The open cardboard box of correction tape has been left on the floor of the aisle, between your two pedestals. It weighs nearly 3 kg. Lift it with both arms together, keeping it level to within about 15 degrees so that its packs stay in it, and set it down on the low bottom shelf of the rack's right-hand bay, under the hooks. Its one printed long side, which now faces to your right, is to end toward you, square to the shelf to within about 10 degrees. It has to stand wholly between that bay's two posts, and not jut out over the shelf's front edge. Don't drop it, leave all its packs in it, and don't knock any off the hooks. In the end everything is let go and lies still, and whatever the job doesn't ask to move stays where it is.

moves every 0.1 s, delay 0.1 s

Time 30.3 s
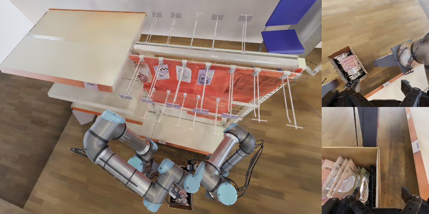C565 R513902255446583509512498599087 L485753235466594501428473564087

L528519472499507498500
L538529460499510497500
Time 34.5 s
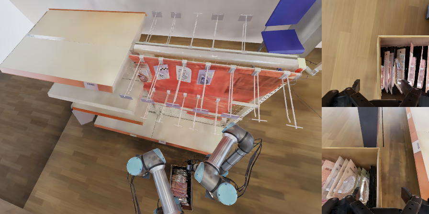C565 R512903254445583508512498599087 L492905158496600502511499599087

R487517503 L501517501501499500500
R487518503 L501518501
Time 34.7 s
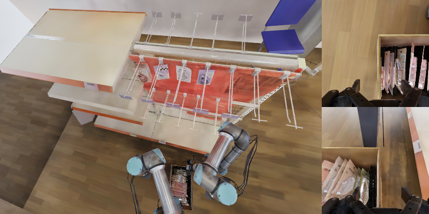C565 R511905255445583508512498599087 L492908158496600502511499599087

R487518503 L501519501
R487518503 L500519501
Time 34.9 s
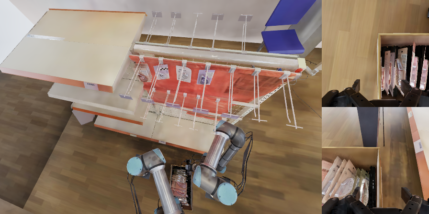C565 R509907255445583508512498599087 L492910158496600502510498599087

R490514503 L500515501
R491513503500500500487 L500513501500499500487
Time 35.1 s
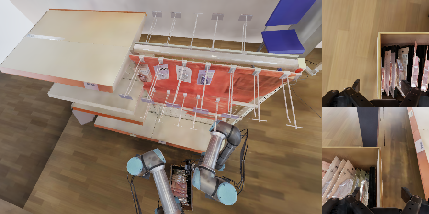C565 R508909255445583508512498599087 L492912158496600502510498599087

R492513503500500500487 L500512500500500500487
R493511503500500500478 L500511500500500500478
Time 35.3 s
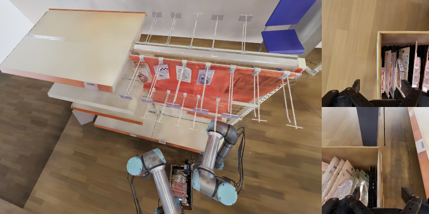C565 R506911255445583508512498599087 L492914158496600502510498599087

R494510503500500500478 L500510500500500500478
R496506503500500500476 L500506500500500500482
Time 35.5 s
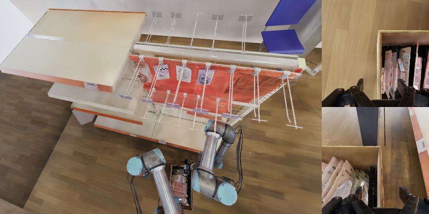C565 R505912255445583508512499599074 L492915158496600502510498599074

R499503502500500500482 L500502500500500500482
R500501502500500500460 L500500500500500500460
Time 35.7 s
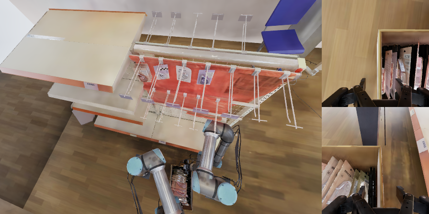C565 R505913255445583508512499599066 L492916158496600502510498599065

R501500502500500500460 L500499500500500500460
R501500502500500500460 L500499500500500500460
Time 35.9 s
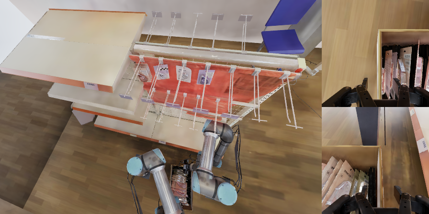C565 R505913255445583508512499599057 L492916158496600502510498599056

R501500502500500500460 L500499500500500500460
R500500502500500500460 L500499500500500500460
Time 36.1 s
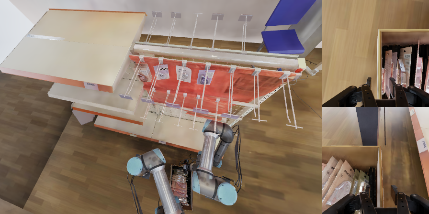C565 R505913255445583508512499599041 L492916158496600502510498599035

R500500501500500500467 L500499500500500500472
R500500501500500500477 L500499499500500500481
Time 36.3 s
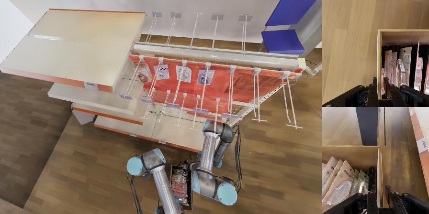C565 R505913256445583508512499599021 L492916159496600503510498599017

R500500500500500500481 L500500499500500500484
R500500500500500500488 L500500500500500500495
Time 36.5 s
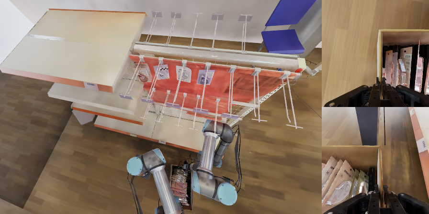C565 R505913256445583508512499599009 L492916158496600502510498599005

R500500499500500500495 L500500500500500500495
R500500499500500500495 L500500500500499500495
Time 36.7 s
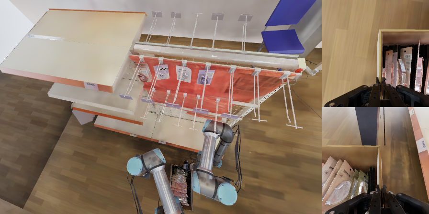C565 R505913256445583508512499599006 L492916158496600502510498599005

R500500499500500500495
hold
hold
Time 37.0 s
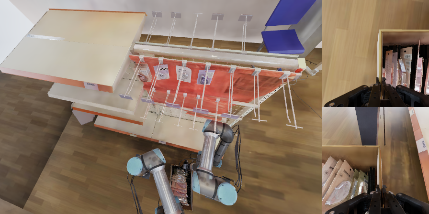C565 R505913256445583508512499599006 L492916158496600502510498599005

hold
hold
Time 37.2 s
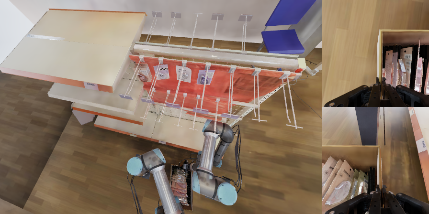C565 R505913256445583508512498599006 L492916158496600502510498600005

R502498499 L500498500500501500495
R504495498500502500495 L499495500500502500495
R507489499500503500495 L497489502500504500495
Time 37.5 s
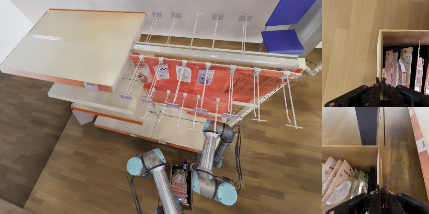C565 R506913256446583508512498599006 L492915159496600503510498600005

R510483500500505500495 L496483503500505500495
R511480503499505500495 L496480506500506500495
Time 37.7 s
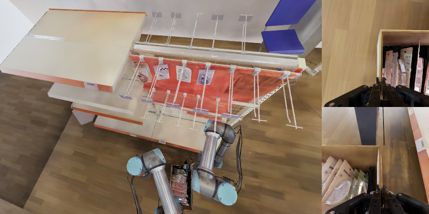C565 R507912256446584509514498599006 L492914159496600503511498599005

R512478505499505500495 L496478508500506500495
R509482505499504500495 L497483507500504500495
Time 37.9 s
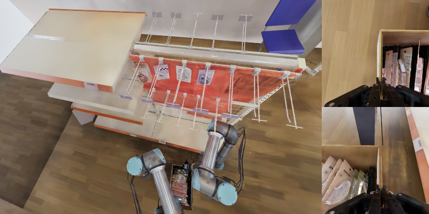C565 R508910257446584510516498599006 L491912160496600503513498599005

R506487504 L498488506500503500495
R503491502 L499493503
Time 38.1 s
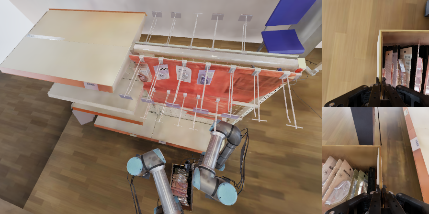C565 R509908257446584511517498598006 L491910160496600503515498599005

R501495500 L500496501
R500497500 L500498500
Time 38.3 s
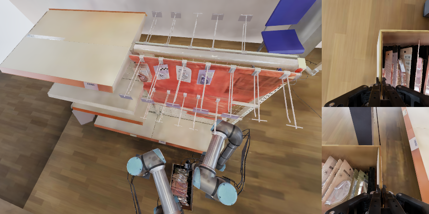C565 R510907258447584511518499598006 L491909161496600503515498599005

R500498499
hold
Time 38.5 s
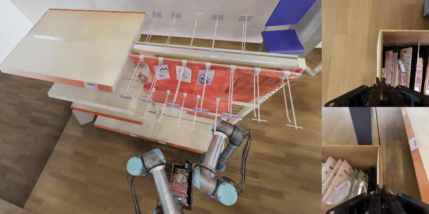C565 R510906258447584511519499598006 L491909161496600503516498599005

hold
hold
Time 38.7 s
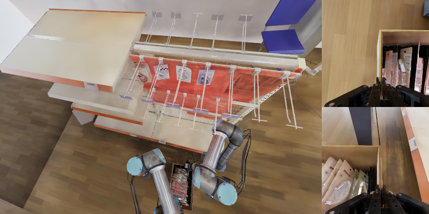C565 R510906258446584511519499598006 L491909161496600503516498599005

hold
hold
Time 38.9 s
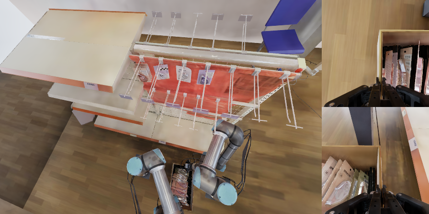C565 R510906257446584511519499598006 L491908161496600503516498599005

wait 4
R502497503 L500497504
R504493505500501500495 L500493507500501500495
R508486511500503500495 L499486514500503500495
R512480517500504500495 L499480520500504500495
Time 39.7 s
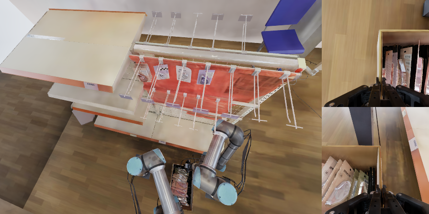C565 R510905258446584511519499598006 L491907161496600502517498599005

R518472524500506500495 L497472530500506500495
R523466531500508500495 L496465537500508500495
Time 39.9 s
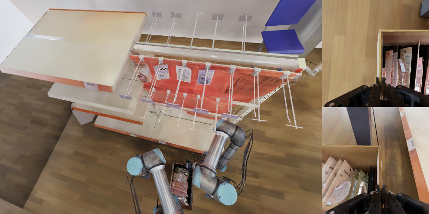C565 R512903260446584512521499598006 L491905164496600502519498598005

R530460535500511500495 L494460545500511500495
R537457537500513500495 L493456550500513500495
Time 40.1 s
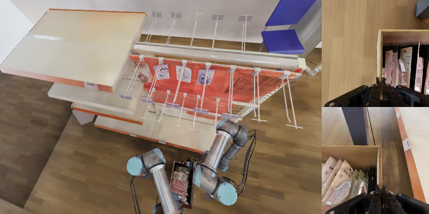C565 R515898264447583514524499597006 L490900168496600502522499597005

R543455538500516500495 L492454555500515500495
R548454538500517500495 L492452558500517500495
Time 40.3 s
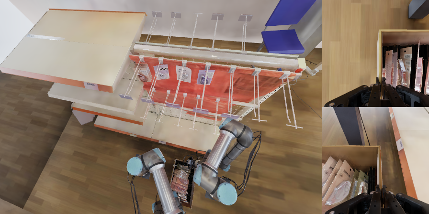C565 R519893268448583517530499595006 L489895174496600503528499596005

R553453538500518500495 L494452562500518500495
R556453538500519500495 L495451565500519500495
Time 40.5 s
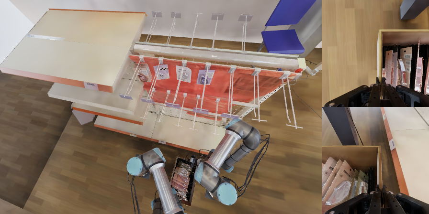C565 R525887273449583521537500593006 L488889181496600503535499594005

R558453538500519499495 L499451568500518500495
R560453539499519499495 L502451570499518500495
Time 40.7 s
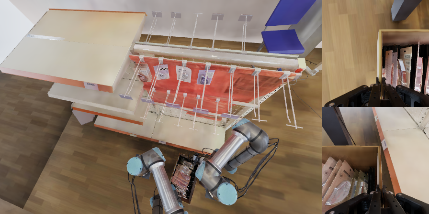C565 R532882278451583525544500590006 L488883189497600503542499591005

R561453539499518499495 L506451572499518500495
R562452539499518500495 L509452573500518500495
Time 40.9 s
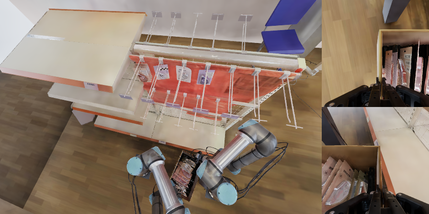C565 R539876282453584528551500586006 L489877197497600503549499587005

R563452537499518500495 L511452574500518500495
R564452535500518500495 L512452574500518500495
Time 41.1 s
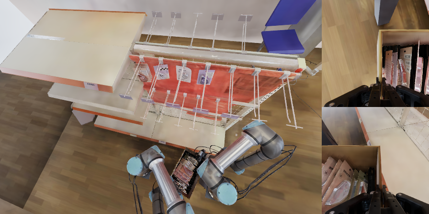C565 R545872286455584530556500583006 L490873204497600502554500584005

R560455530500518500495 L512455570500517500495
R557458526500517500495 L512458565500516500495
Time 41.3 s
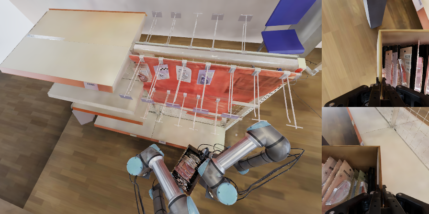C565 R554865291458584534563500577006 L492866215497600503562500579005

R548464521500515500495 L510464556500514500495
R541469516500513500495 L508470548500512500495
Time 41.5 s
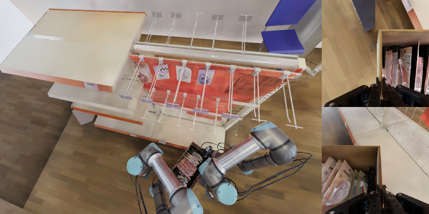C565 R561860294460584537569500573006 L493861222497600502567500574005

R533477513500511500495 L507478540500510500495
R528483510500509500495 L506485534500509500495
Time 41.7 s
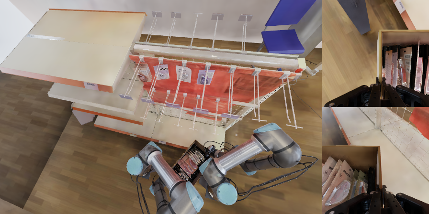C565 R566857296462584539572500569006 L494857227498600502571500571005

R524488509500508500495 L505489530500508500495
R522491508500507500495 L505492528501507500495
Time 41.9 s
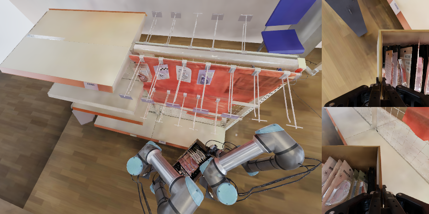C565 R569855297464584541575500566006 L495855231498600502573500568005

R521493507500507500495 L505494526501506499495
R520496507500506500495 L505496526501506499495
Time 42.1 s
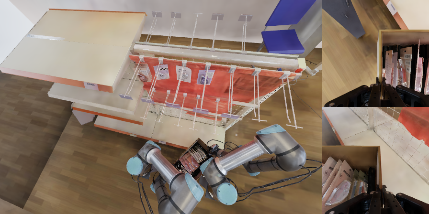C565 R571854297465584542577500564006 L496854234498600502575500566005

R519497507500506500495 L505498526501506499495
R519499507500506500495 L505499526500506500495
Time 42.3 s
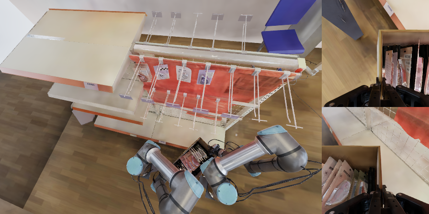C565 R573853298466584542578500563006 L496854236498600503576500564005

R519500507500507500495 L505500526500506500495
R519500507500507500495 L505501525500506500495
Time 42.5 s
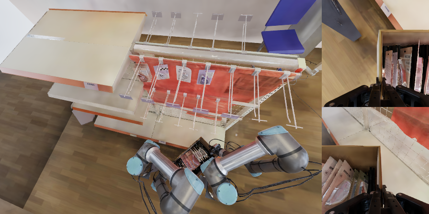C565 R575853299467584543580500561006 L496854239498600503578500562005

R518501506500507500495 L505502525500506500495
R518501506500507500495 L505502525500506500495
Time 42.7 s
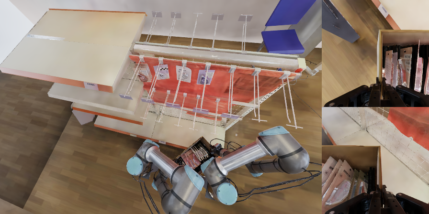C565 R578853300468584544582500558006 L497854243498600503580500560005

R518502506500507500495 L505503525500507500495
R517502506500506500495 L505503525500507499495
